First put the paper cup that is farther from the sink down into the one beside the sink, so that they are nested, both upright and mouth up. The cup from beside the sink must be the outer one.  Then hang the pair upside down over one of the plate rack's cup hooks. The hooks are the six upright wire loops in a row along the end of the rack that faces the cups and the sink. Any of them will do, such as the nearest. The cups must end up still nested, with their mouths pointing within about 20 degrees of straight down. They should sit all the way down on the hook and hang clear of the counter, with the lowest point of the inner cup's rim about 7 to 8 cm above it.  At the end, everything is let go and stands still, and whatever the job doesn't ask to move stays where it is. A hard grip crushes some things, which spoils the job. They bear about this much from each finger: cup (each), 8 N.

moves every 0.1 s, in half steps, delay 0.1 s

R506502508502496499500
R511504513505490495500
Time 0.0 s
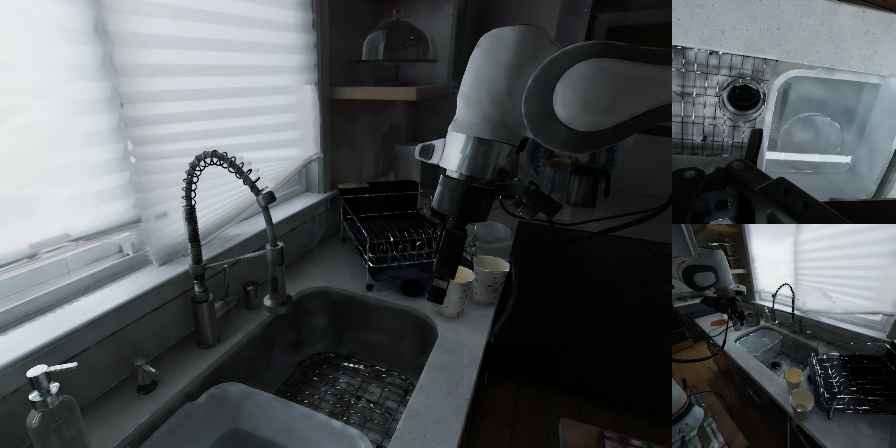C521 R533573372480598491470485406088e656510327

R526510534515478491500
R542514552520466487500
R565520577530452479500
R579524593536440474500
R593528609543428470500
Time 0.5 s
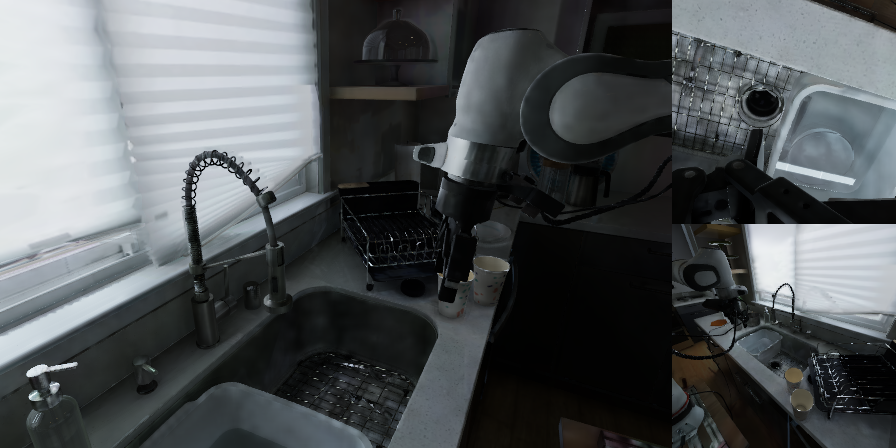C521 R540576381489599502489501401088e657510327

R603530620548420467500
R610532624551414464500
R612530625550412466500
R611530622552410468500
R609530620552408468500
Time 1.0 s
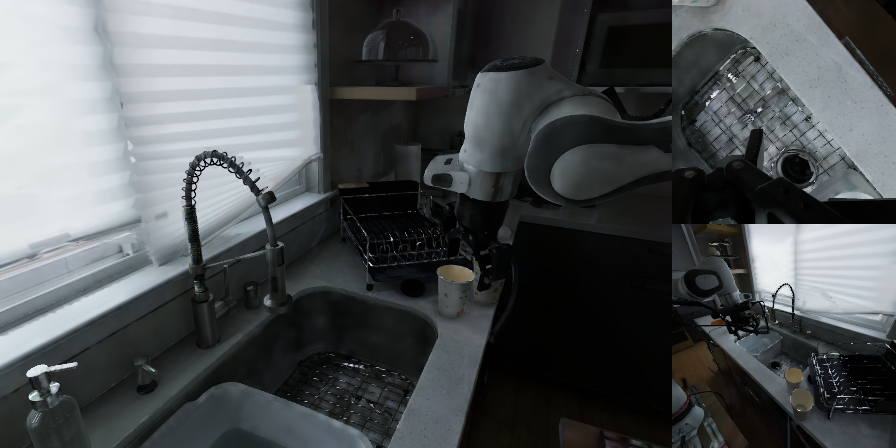C521 R558582406504595532543527414088e661512326

R608530617551408470500
R607532613551408470500
R605532610551408470500
R604532606551406470500
R600532601551408470500
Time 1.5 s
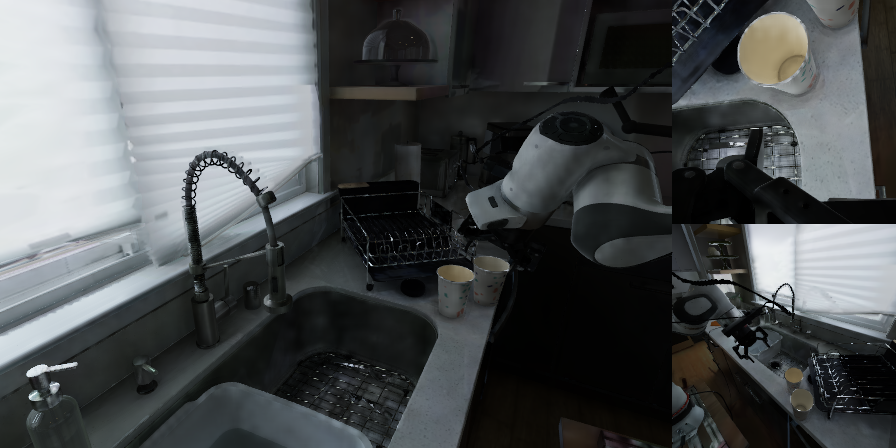C521 R578588433497578563587533463088e672519320

R594534597549410470500
R586538591547414471500
R580544589545418470500e521502555
R568554586539428471500
R561558589537436470500
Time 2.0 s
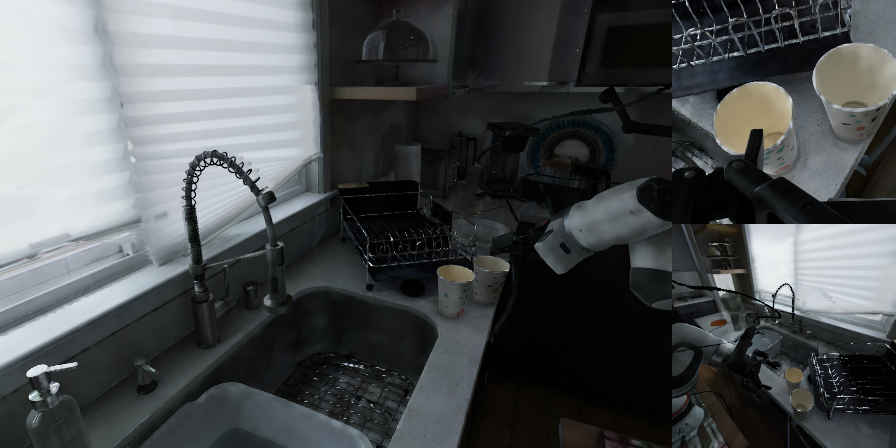C521 R596596450472557577596519521088e680526319

R544554584529446475500
R528546574524456481500
R513526553518468488500
R507510537514476493500
R503498521509484498500
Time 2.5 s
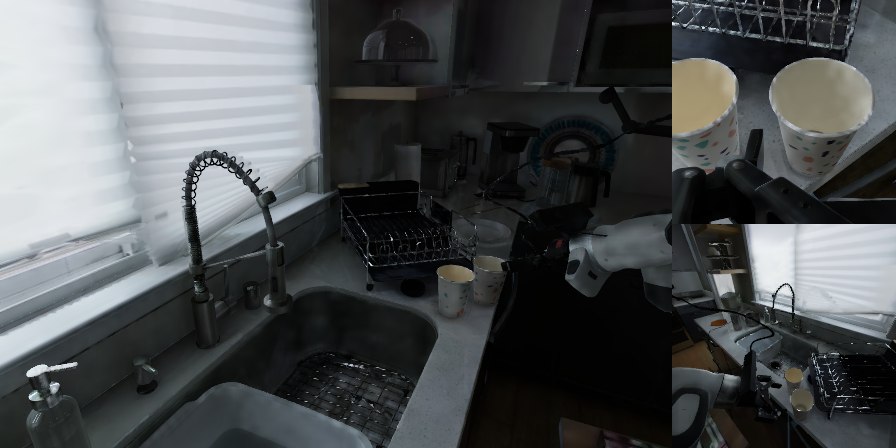C521 R604606461460552576589501546088e688531334

R501494513506490502500
R498492508506494502500
R497492505503496503500
R495492505503496503500
R495494505
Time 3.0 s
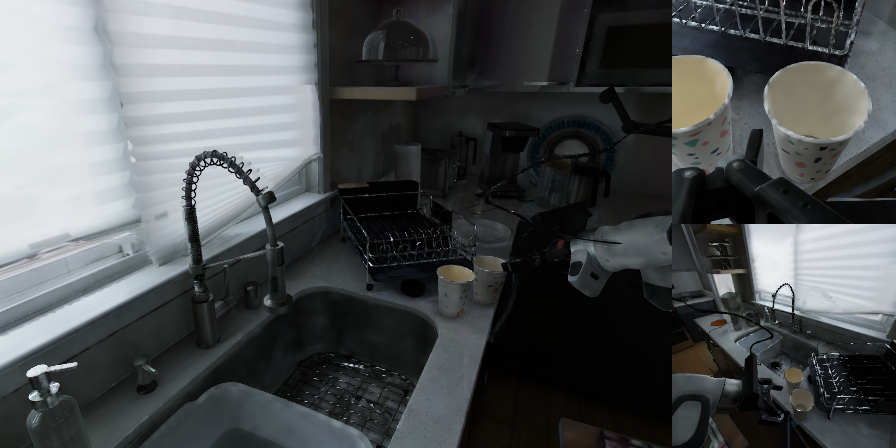C521 R605606463459551575588500548088e690533336

R497494503
R497496503
R499496502
hold
hold
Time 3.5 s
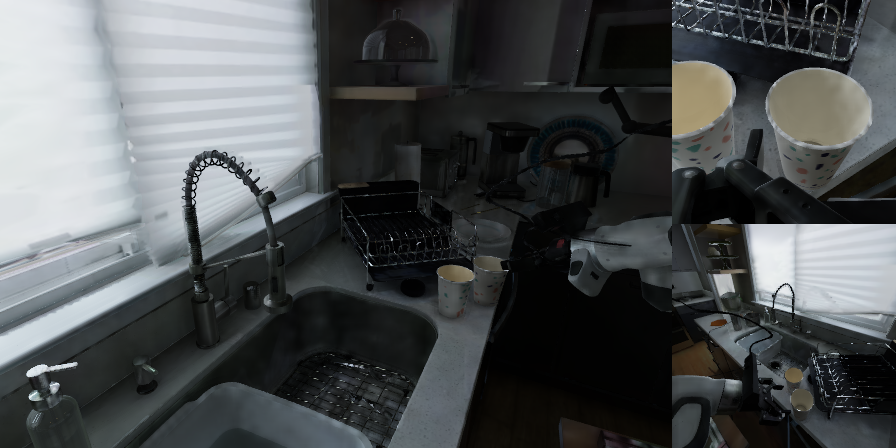C521 R604605463457549575587501549088e691535337

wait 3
R499510502
R499516504
R496536509
R492550516
R487560527
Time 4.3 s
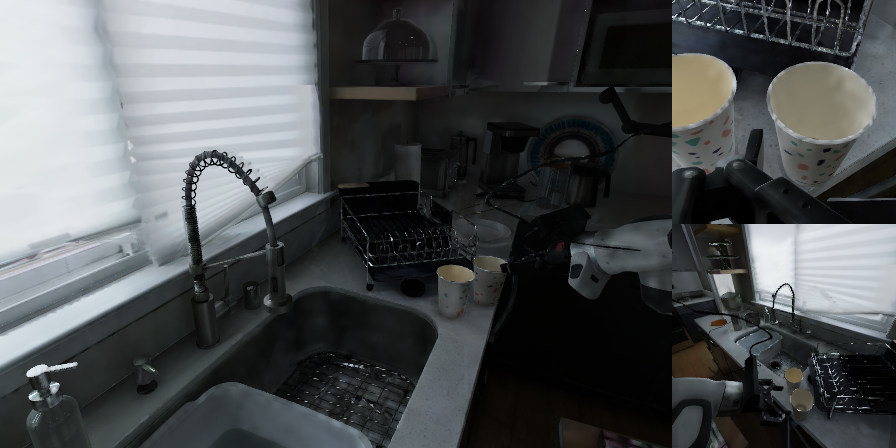C521 R604609463456550575586499551088e693537340

R480560536
R474548543
R474536545501504504500
R482520537501504504500e527560538
R486512536501504502500e523556531
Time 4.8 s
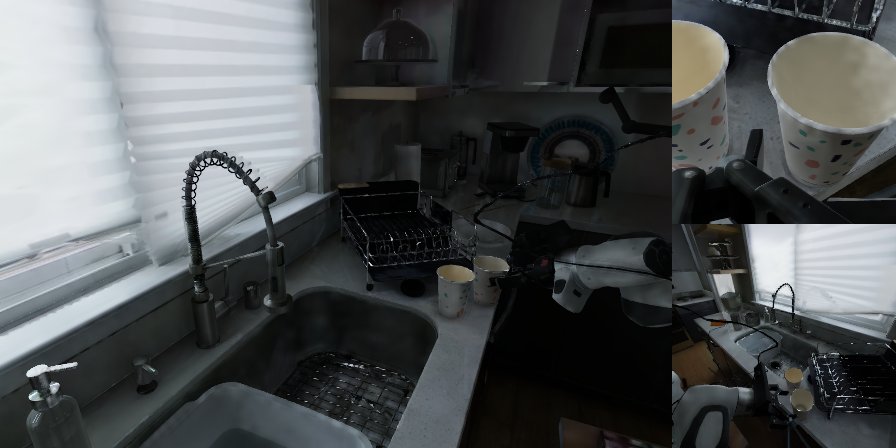C521 R599619469456551574586500551088e697546349

R491510533
R494510530
R496506524
R496506522
R499504520e512534511
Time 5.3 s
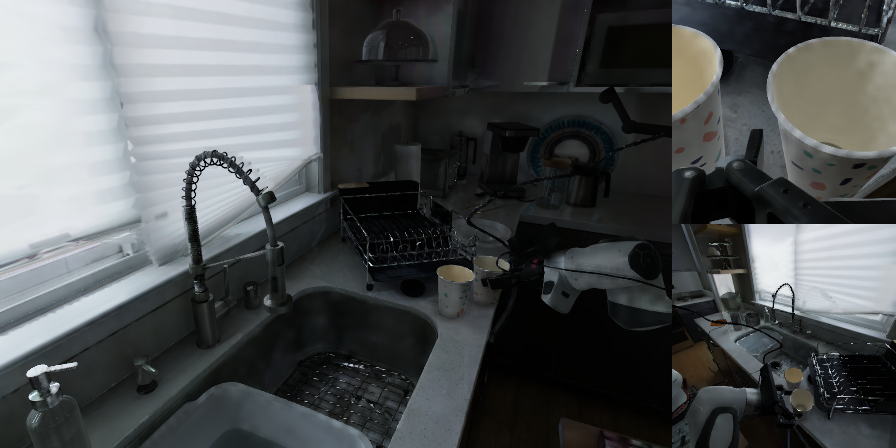C521 R597621472455550574586500551088e700552355

R498506522e513536512
R499506520
R497506520
R497506518499506502500
R500502515498506501500
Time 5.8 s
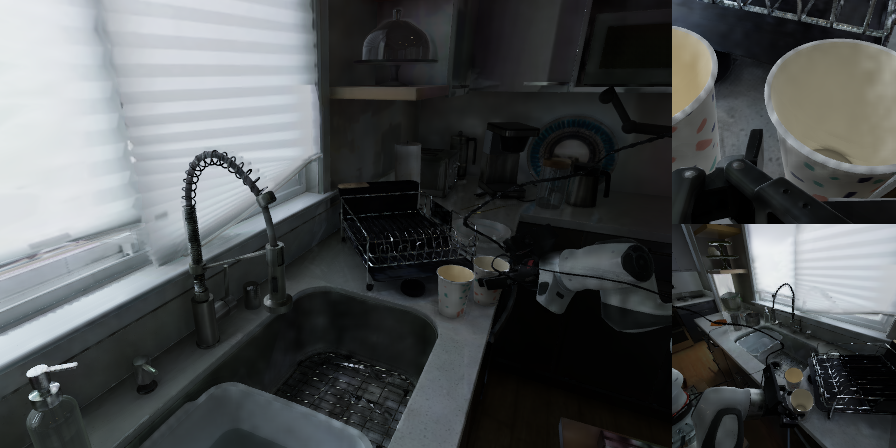C521 R596623475456549575586500551088e701555357

R503500513
R506498510
R506498508
R506498508
R506498508
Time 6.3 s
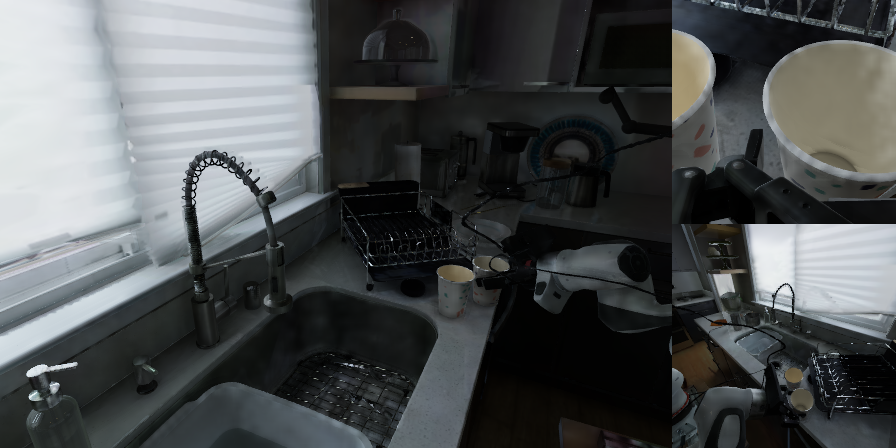C521 R596623476456549575586500551088e701557358

R505498505
R501496502
R499496502
R500494500
R500494500
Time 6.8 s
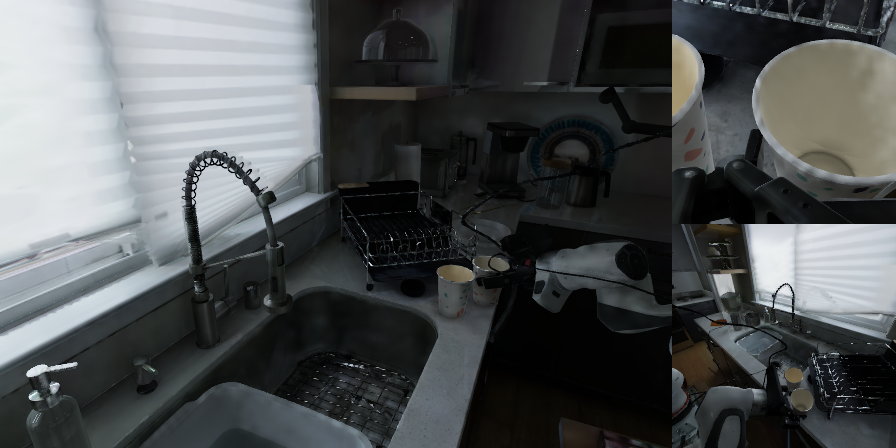C521 R596623476457550575587501549088e701558358

R500496500
hold
hold
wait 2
R501500498500500500494
R501500498500500500494
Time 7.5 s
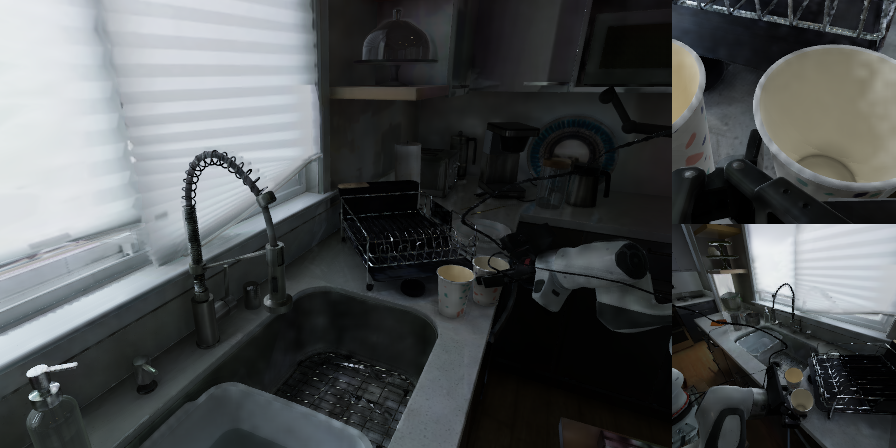C521 R596623477457550575587501549086e701558358

R501500498500500500495
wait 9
R502498499
R502496499
R502488499e502502492
R501480498e501494490
R501460498
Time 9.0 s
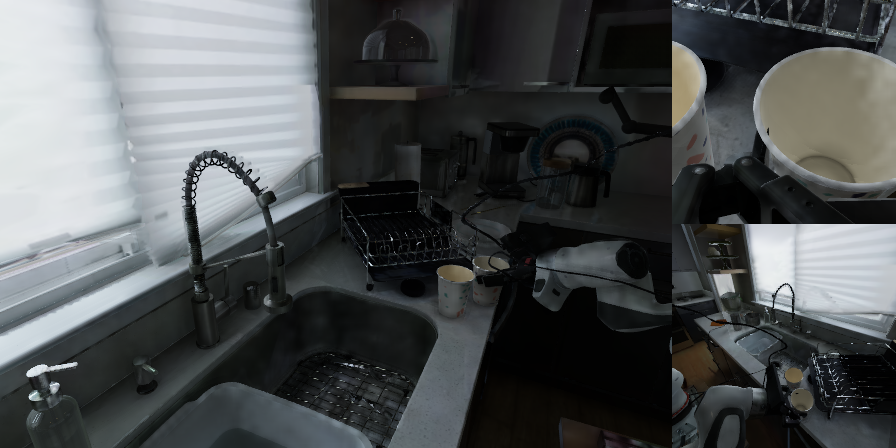C521 R596622476457549575587501549082e701557357

R499444498
R499420498
R497404495
R498388491
R496382491498498493500
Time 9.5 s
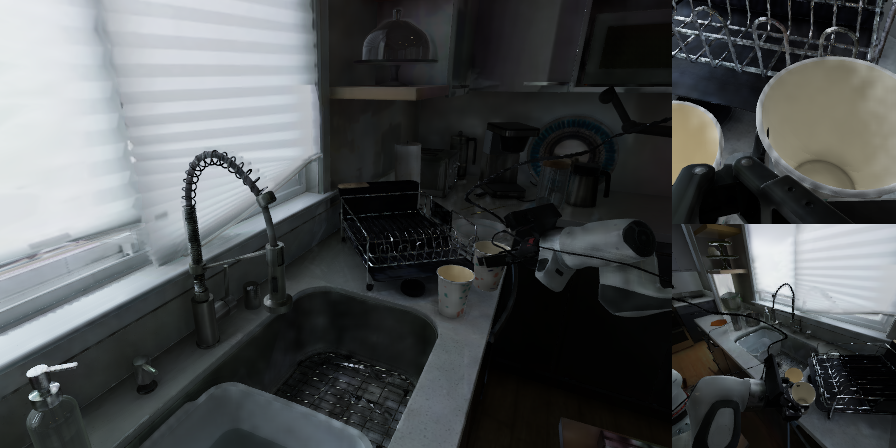C521 R596605477456547576587503549082e699550352

R489398487498508491500
R479418484496518491500
R459454475496536493500
R448480470495552497500
R435498464496564499500e427424510
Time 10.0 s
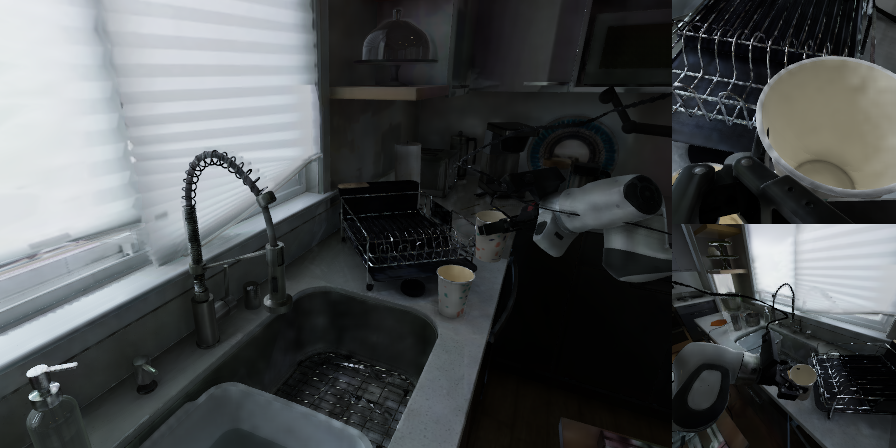C521 R592587474469549582593500536082e689533346

R429504463498570501500e404410528
R426504466499574502500
R423502471499576502500
R421498477504572501500
R421492485506568502500
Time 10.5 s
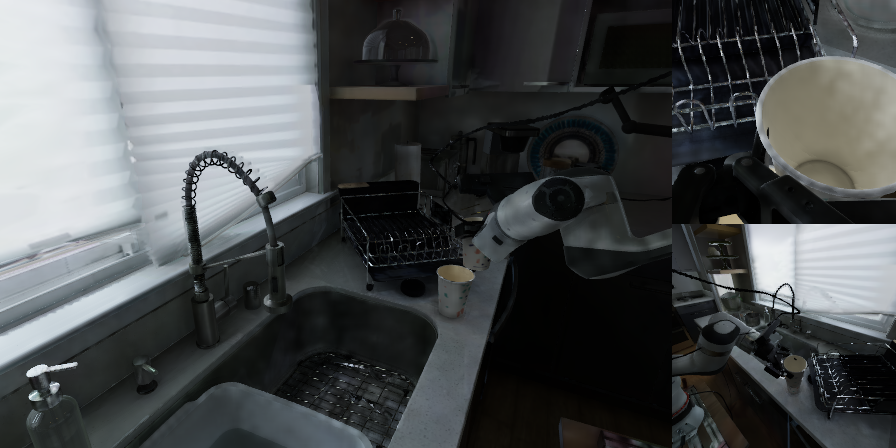C521 R581590464509553585600499491082e673520350

R434486499508554500500
R444480510510540501500
R460478518510526503500
R474478520509516504500
R483478518507508506500
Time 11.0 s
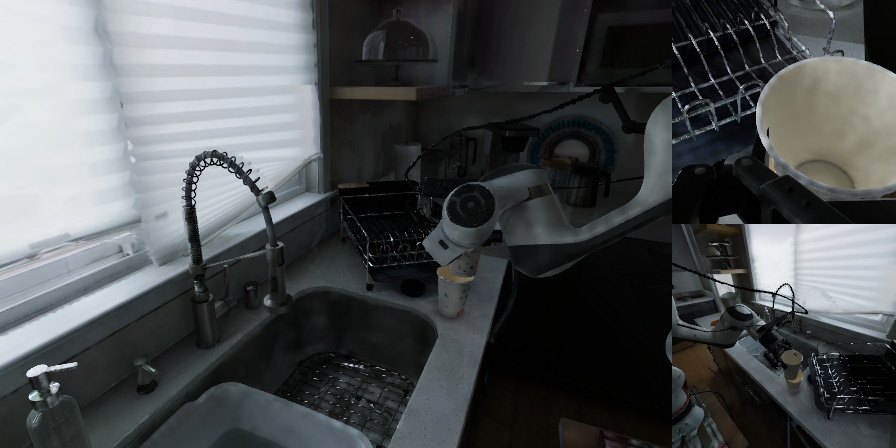C521 R574591462530551581594497467082e652510355

R484478514507504506500
R483480510504504507500
R483480510504504507500
R483484508505502505500
R486490505
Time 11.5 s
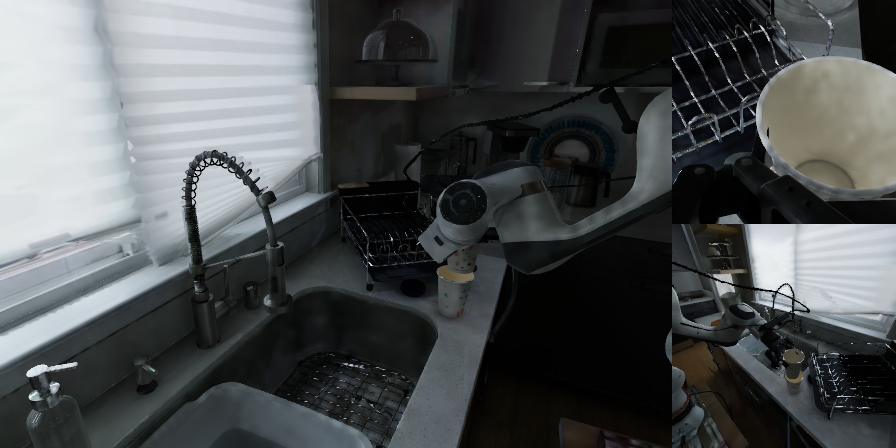C521 R573588463530550581594499465082e649509355

R491496502
R498500501
hold
hold
hold
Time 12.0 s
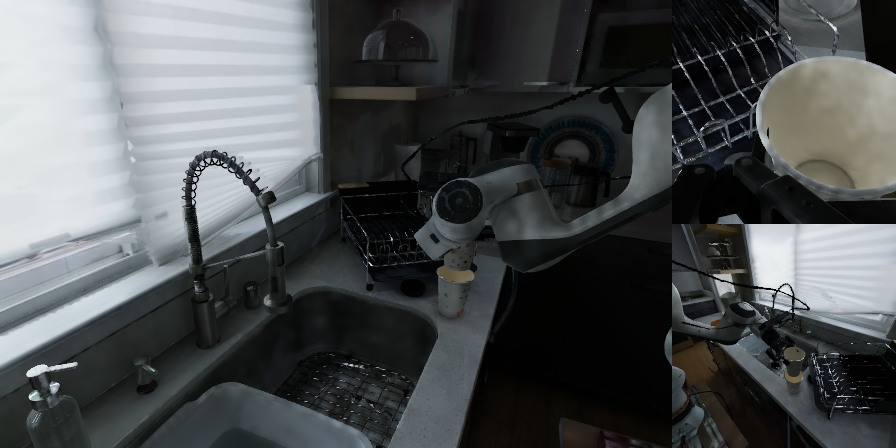C521 R572588464530549582594500465082e648509356

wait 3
R500508500
R499514502
R499536502
R498556501
R496576501
